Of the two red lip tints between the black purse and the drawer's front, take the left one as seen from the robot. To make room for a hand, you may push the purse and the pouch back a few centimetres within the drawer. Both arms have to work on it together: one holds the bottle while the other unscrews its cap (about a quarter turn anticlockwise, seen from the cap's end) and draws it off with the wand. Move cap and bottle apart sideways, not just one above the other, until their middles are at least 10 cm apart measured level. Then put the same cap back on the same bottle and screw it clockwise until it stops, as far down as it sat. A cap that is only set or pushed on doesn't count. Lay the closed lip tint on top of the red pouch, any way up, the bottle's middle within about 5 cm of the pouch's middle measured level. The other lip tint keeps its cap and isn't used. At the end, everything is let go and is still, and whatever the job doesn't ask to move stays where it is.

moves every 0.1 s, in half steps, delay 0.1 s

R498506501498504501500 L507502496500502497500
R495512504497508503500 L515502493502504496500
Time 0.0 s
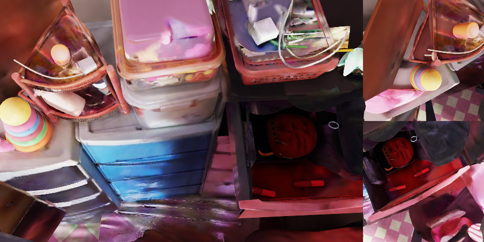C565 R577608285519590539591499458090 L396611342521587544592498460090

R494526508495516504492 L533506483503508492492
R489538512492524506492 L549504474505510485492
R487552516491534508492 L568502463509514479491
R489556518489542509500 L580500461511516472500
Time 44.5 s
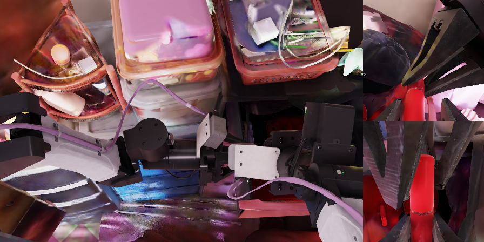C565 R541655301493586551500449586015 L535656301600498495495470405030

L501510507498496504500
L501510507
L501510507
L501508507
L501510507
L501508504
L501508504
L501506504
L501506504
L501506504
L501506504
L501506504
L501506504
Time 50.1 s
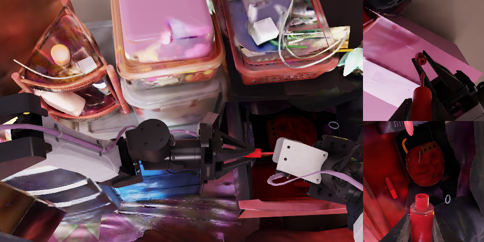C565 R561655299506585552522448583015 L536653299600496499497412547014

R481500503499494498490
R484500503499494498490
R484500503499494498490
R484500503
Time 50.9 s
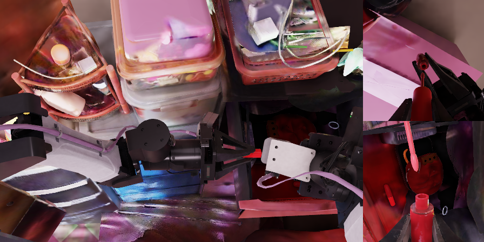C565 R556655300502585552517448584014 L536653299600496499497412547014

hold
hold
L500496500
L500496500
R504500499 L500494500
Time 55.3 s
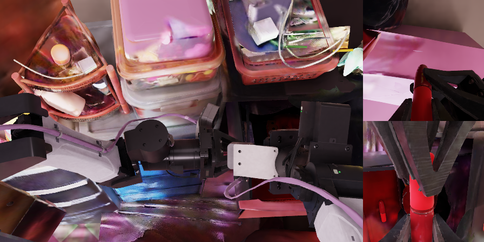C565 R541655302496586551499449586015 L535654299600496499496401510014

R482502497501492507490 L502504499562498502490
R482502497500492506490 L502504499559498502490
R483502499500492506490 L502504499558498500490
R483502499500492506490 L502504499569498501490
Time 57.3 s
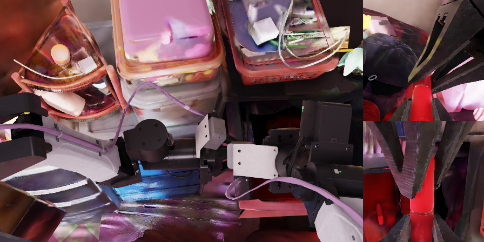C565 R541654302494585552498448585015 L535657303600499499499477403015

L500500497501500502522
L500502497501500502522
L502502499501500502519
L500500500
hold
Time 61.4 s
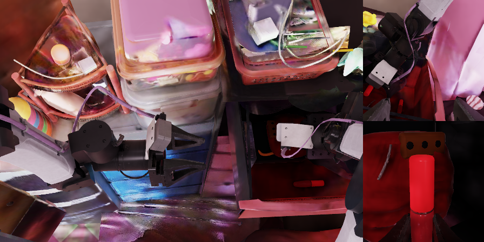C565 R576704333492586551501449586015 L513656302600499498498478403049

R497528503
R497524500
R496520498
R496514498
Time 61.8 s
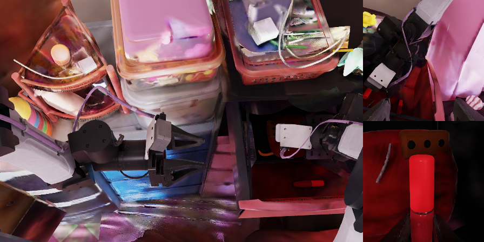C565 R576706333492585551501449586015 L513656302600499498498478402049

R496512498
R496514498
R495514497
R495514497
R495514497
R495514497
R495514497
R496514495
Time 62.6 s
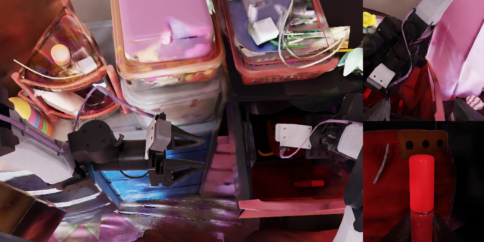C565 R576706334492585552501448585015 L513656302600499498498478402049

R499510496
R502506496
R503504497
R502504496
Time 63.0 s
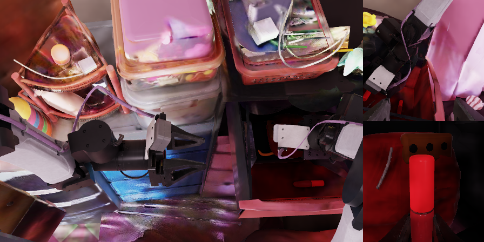C565 R576708334492586551501449586015 L513656302600499498498478402049

R500502497
R500504497
R500504497
R502504496
R502504496
R500504497
R500504497
R502504496
R500504497
R500504497
R500508497
R500514497
R500518497
R500518497
R502518499
R500520497
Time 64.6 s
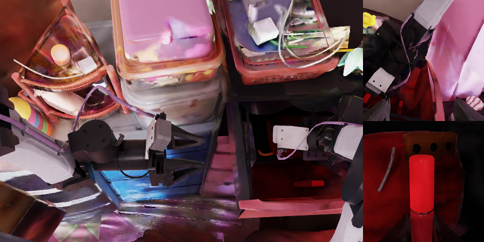C565 R576709334492586551501449586015 L513656302600498498498478402049

R500500500
R500500500
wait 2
R500500500500500500514
R500498500500500500510
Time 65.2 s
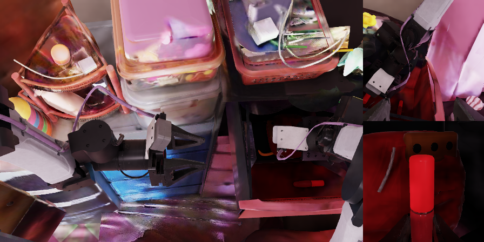C565 R576710334492586551501449586015 L513656302600498498498478402049

R499496498500500500518
R499500490497500500509
R500494487496500501511
R500490482493500501506
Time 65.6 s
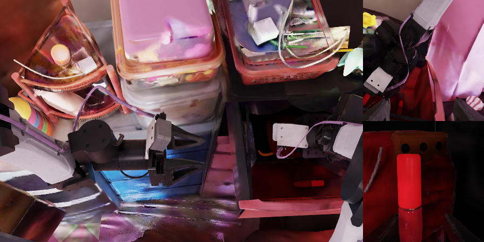C565 R576709336492584553500446584034 L513656302600498498498478402049

R499470472493500501510
R500450463494502500507
R498420449493500501511
R499398440494500500507
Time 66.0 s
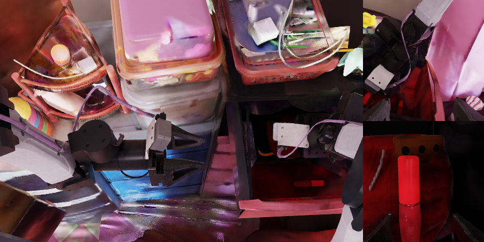C565 R575705334492585552500448585046 L513656302600498498498478402049

R506376437499500498510
R506372427499500498507
R501384421496498501506
R495396420493496504500
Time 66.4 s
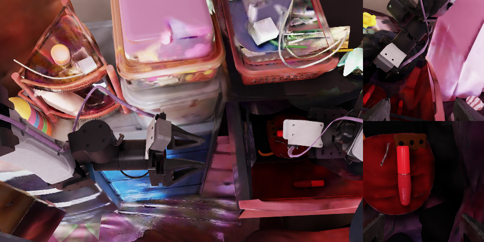C565 R576686327494584554501446584058 L513656302600498498498478402049

R490426430491496505500
R484450438492496506500
R484476453492494506500
R484492463494494508500
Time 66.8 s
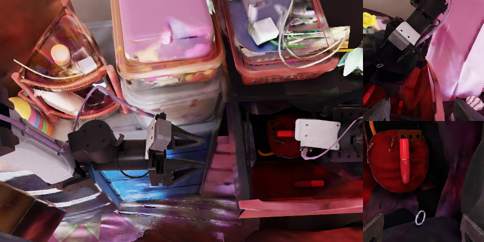C565 R577673321496585553501447585059 L513656302600498498498478402049

R488496473495496507500
R490494479498496504500
R491492484
R493490485
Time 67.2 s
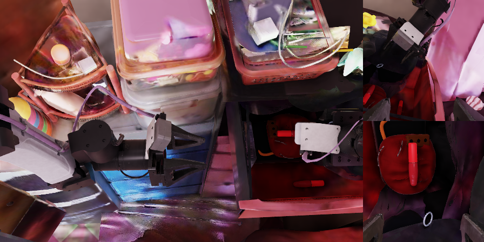C565 R576673319494586551501449586059 L513656302600498498498478402049

R493490485
R494490487
R494490487
R494490487
R494490487
R494490487
R494490487
R494490487
R494490487
R495490488
R495494491
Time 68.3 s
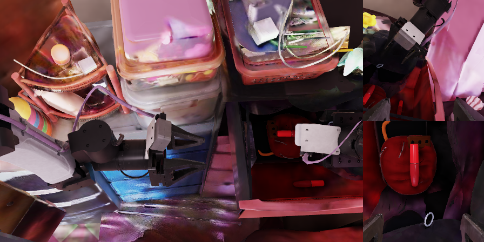C565 R576673318493586551501449586059 L513656302600498498498478402049

R496498495
R496502495
hold
hold
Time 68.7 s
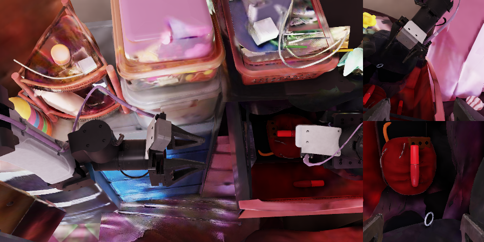C565 R575672317492586551500449586059 L513656302600498498498478402049

hold
hold
hold
hold
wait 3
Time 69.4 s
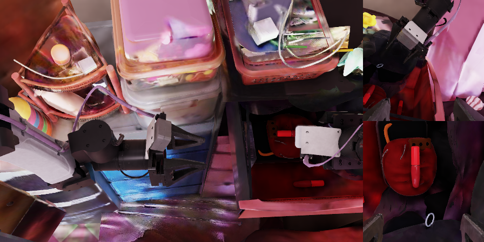C565 R575672317492586551500449586059 L513656302600498498498478402050

hold
hold
hold
hold
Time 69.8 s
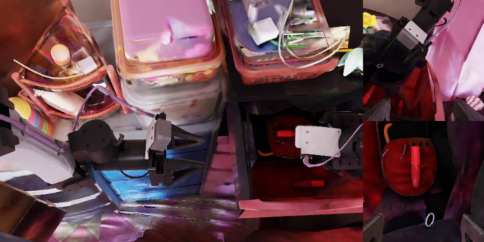C565 R575672317492586551500449586059 L513656302600498498498478402050

hold
hold
hold
hold
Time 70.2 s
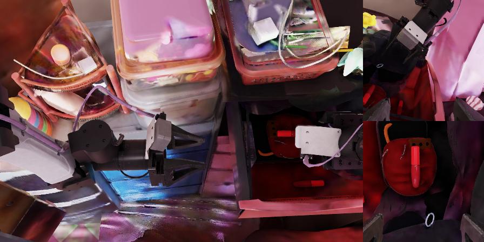C565 R575672317492586551500449586059 L513656302600498498498478402050

done
